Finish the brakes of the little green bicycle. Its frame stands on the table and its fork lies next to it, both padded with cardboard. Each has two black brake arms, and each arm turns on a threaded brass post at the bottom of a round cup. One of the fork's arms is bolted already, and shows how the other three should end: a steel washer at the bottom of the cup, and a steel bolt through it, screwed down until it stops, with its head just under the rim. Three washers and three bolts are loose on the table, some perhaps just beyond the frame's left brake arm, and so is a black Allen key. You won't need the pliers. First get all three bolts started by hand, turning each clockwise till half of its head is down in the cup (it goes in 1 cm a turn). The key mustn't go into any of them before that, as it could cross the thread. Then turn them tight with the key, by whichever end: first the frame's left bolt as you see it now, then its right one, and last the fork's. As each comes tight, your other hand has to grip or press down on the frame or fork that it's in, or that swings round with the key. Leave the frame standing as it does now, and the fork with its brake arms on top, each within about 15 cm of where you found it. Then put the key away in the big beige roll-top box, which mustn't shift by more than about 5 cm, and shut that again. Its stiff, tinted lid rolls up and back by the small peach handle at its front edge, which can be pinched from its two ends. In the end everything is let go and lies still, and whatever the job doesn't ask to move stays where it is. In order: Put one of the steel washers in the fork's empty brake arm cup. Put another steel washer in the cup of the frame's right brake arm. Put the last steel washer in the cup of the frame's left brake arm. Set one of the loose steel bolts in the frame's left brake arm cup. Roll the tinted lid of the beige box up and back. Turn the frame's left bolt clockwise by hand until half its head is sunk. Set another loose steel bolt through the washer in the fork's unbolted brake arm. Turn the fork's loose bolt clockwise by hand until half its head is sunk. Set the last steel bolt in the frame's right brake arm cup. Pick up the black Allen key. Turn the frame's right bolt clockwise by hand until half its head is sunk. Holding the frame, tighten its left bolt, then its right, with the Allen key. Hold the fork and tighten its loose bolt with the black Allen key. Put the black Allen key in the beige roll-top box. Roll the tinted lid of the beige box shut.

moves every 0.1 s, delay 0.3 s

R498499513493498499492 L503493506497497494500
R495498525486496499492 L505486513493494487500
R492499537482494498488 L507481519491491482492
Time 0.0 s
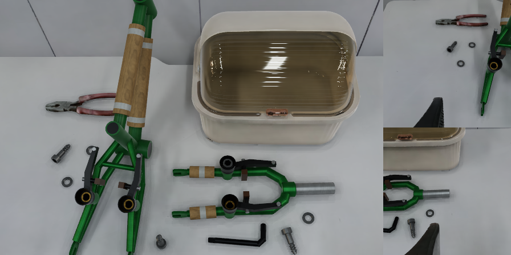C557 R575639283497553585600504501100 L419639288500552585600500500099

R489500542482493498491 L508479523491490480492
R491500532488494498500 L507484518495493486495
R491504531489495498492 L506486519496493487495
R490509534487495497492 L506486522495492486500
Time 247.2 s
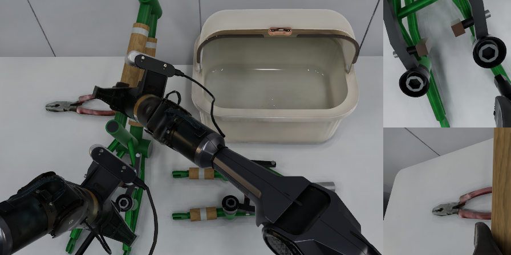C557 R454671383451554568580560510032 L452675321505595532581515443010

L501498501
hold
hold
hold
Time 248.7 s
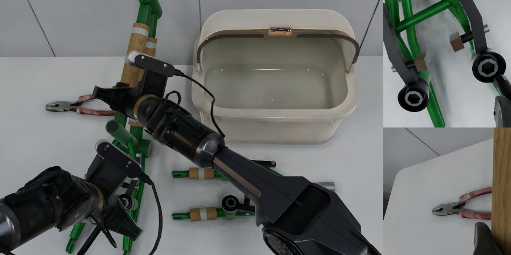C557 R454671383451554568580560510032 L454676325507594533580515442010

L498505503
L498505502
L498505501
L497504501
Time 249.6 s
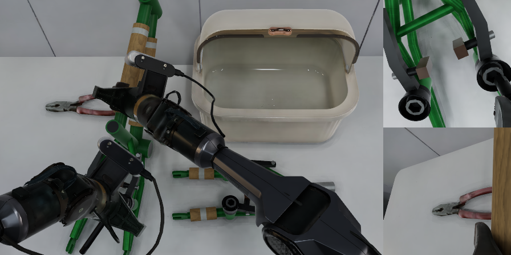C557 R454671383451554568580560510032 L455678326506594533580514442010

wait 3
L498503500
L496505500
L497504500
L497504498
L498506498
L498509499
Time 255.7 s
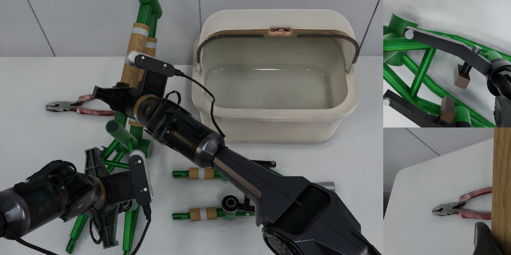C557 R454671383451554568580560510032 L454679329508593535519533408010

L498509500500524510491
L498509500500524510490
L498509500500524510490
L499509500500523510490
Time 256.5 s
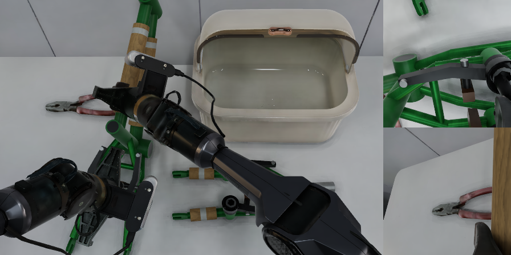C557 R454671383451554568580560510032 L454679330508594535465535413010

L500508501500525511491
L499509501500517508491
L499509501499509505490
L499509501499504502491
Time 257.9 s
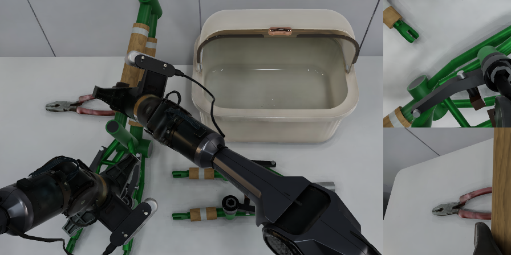C557 R454671383451554568580560510032 L454679330507594534433530432010

L498485493
L498488494
L499492496
L499486494
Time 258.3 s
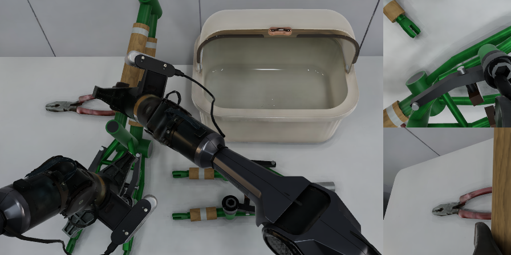C557 R454671383451554568580560510032 L454677330507594535436531430010

L499477491
L500480492498478492491
L501488493496457483491
L501495495494440477490
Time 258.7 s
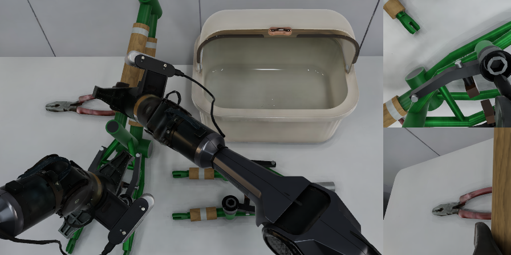C557 R454671383451554568580560510032 L453674329507594535437531428010

L501496496494434474491
L501496497494432474490
L501496497495432474491
L499500494496454482491
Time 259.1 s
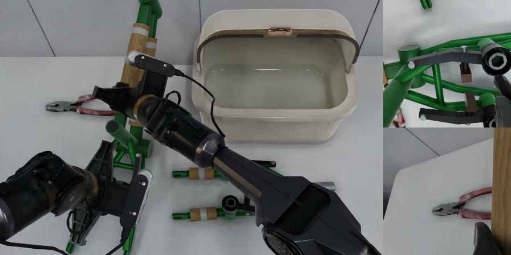C557 R454671383451554568580560510032 L453671328506594534481535408010

L498503491498476491491
L497506489499493497490
L497506489
L498505490
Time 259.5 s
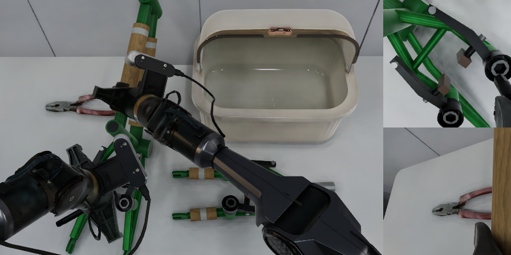C557 R454671383451554568580560510032 L453671327506594534547527416010

L499505491500500500490
L499505491
L499504492
L499502494
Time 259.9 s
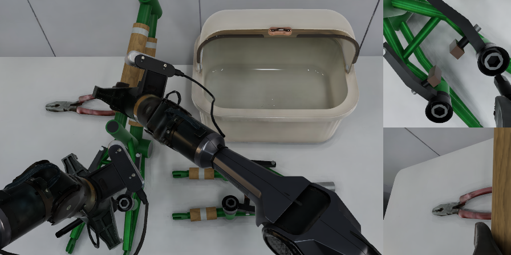C557 R454671383451554568580560510032 L452674325506594533551525418010

L500500496
L501499497
L500499497
L500499497
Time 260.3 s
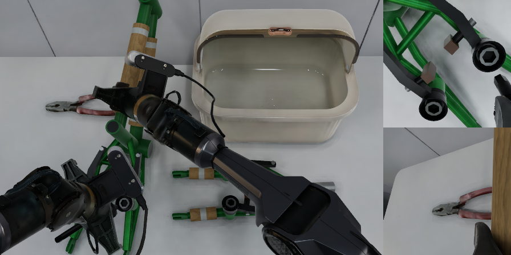C557 R454671383451554568580560510032 L451675323506594532551525418010

L500499497
hold
hold
hold
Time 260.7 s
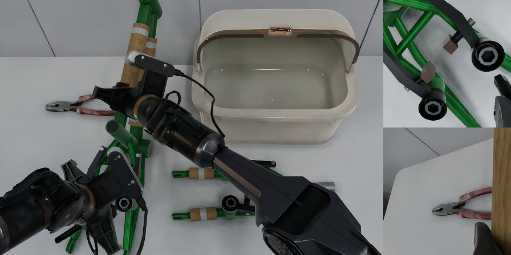C557 R454671383451554568580560510032 L451675323506594533551525418010

hold
L501502502499494498491
L503504504499487495491
L504505506499482494491
L505507508498481493491
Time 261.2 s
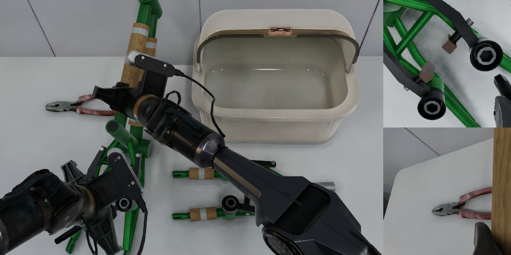C557 R454671383451554568580560510032 L451675323506594533552525418010

L505508508498481493491
L506506509498481493490
L505503509499486494491
L505503509500486495491
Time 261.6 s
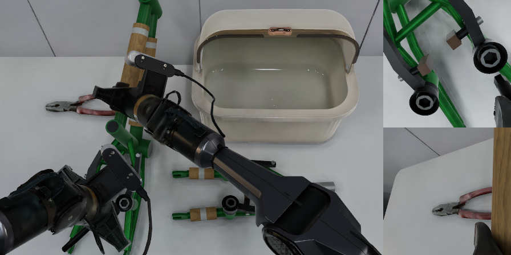C557 R454671383451554568580560510032 L452676323506594533567520429010

L505504510499485494491
L505504509499487495491
L504502507500493497491
L503500505500497498490
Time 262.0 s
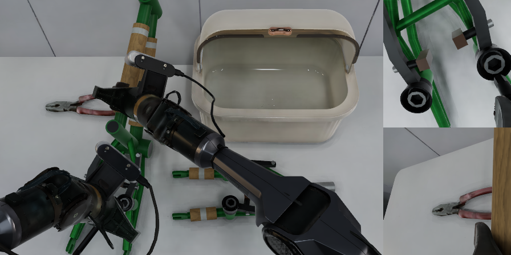C557 R454671383451554568580560510032 L453678324506594532579515441010

L502500505
L502500504
L502500504
L502500503
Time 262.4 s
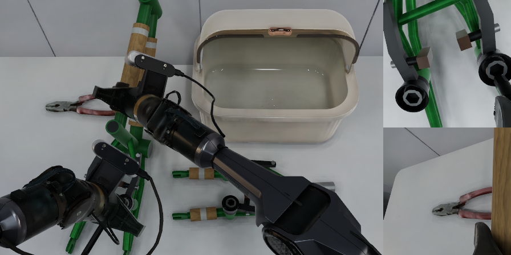C557 R454671383451554568580560510032 L454679325506594532584513448010

L501500502
hold
hold
hold
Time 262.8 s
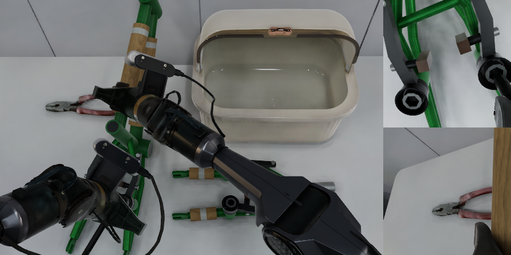C557 R454671383451554568580560510032 L454679326506594532584512448010

L499501501
L499503501
L499503501
hold
L499504500
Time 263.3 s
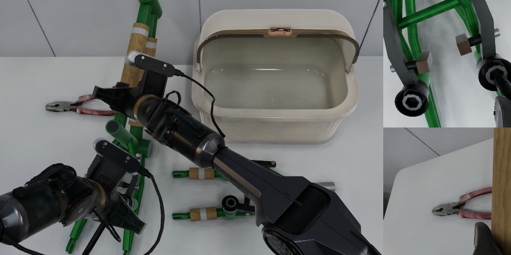C557 R454671383451554568580560510032 L454679326507594532585512448010

L500506501
L500506501
L499507501
L499508501
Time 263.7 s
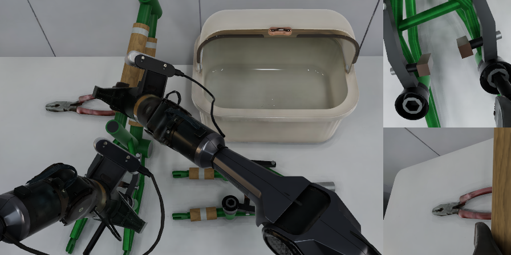C557 R454671383451554568580560510032 L455680327507594533585512448010

L499507501
L499505500
L499503499
L499503499
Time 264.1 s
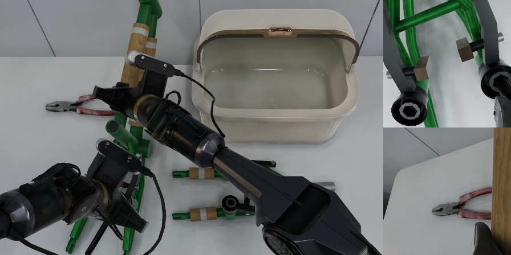C557 R454671383451554568580560510032 L455682328507595532585511448010

L499503499
L499502499
L499502499
L499502499
L499502499
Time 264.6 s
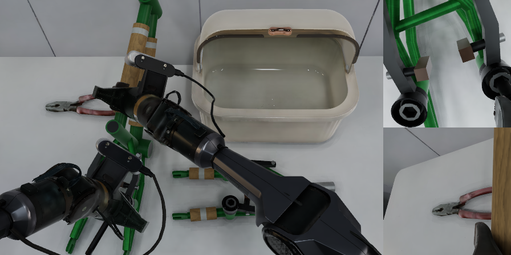C557 R454671383451554568580560510032 L455682328507594532585511448010

L499502499
L499502499
L499502500501508504491
L499502501502515506491
L499502501502522509491
L499502501502524509491
L499502501502525510491
L499501501502525510491
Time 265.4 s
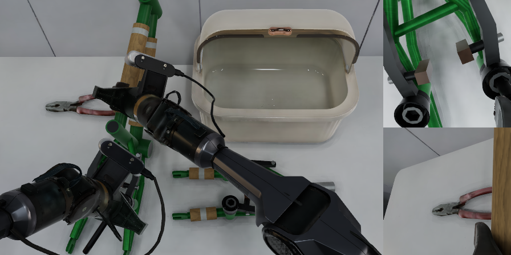C557 R454671383451554568580560510032 L454682328506594532580514442010

L499501501502525509491
L499502501501525509491
L499501501501525509491
L500501502501524509491
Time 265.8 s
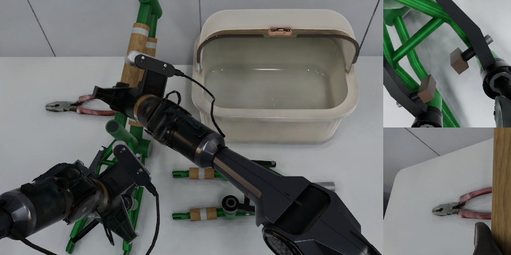C557 R454671383451554568580560510032 L454682328506594533560523424010

L500501502501524509491
L500501502502527510491
L500501502502529512491
L500501502502531513491
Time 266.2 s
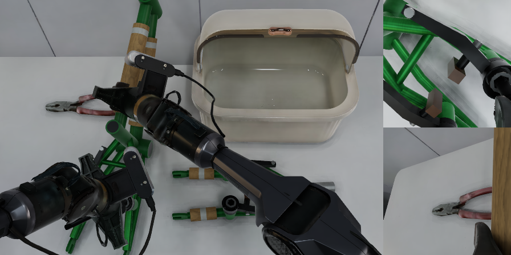C557 R454671383451554568580560510032 L454682328507594533539528412010

L500500500500500500491
L500500500500500500491
hold
hold
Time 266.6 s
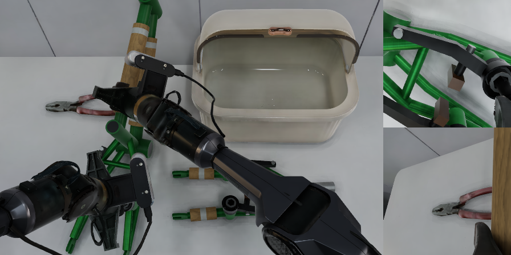C557 R454671383451554568580560510032 L454682329507594533521531407010

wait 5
L500500500500494498491
L500500499499488496491
L500496498499489496491
L499491496499492497491
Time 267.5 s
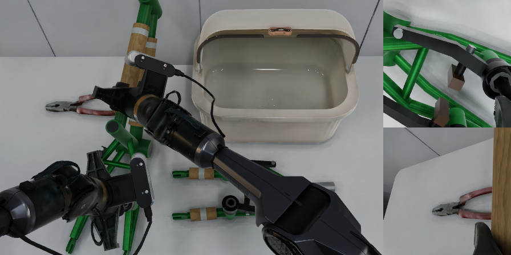C557 R454671383451554568580560510032 L454682329507594533522530407010

L499487495500496498491
L498483493500497499491
L498484494500497499491
L499484494500497499491
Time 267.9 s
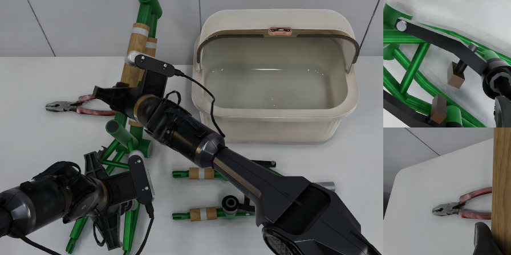C557 R454671383451554568580560510032 L454682329506594533529530409010

L498476492500497499491
L498467489500497499491
R500500501501500500520 L498469490499476490491
R501500503502499499520 L498474494498454483491
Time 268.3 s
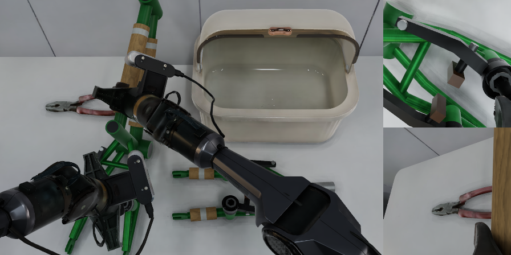C557 R454671383451555568580560509033 L454681328506594532530529409010

R502499504502500499516 L499480498497438477491
R497490501498503507500 L501487500497432474491
R504479492497504509500 L500493498496438476491
R512471482497503508500 L500494498496445479491
